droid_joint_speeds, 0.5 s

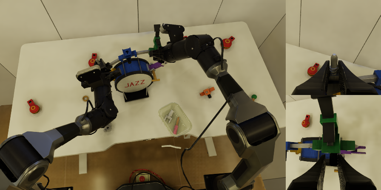R joints 18 107 -99 19 55 3, 447 -103 230, 43 42 -80, 19 -91 -38, 20. L joints -47 102 -59 -70 -57 30, 436 114 227, 98 12 -16, 16 -95 27, 14. Camera -7 -15 868, 43 -3 -90, -7 -100 -1

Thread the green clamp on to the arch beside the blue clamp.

[0.05, 0.00, -0.02, 0.02, -0.02, -0.04, 0.84, 0.00, 0.00, 0.01, 0.01, 0.00, 0.00, 1.00]
